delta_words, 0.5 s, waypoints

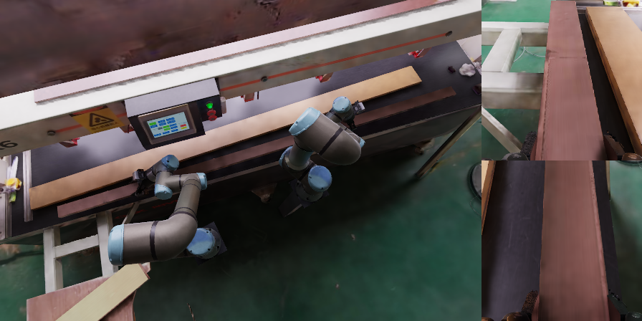R 609 1307 682, 50 85 16, 30 0 -95, 58. L -547 1305 303, -76 60 -25, -30 1 95, 58. Camera 1387, 0 94 33, 100 0 0

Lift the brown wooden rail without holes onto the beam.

R left 15 up 196 near 11 tipaway 0 close 41 L left 16 up 194 near 9 tipaway 0 close 40
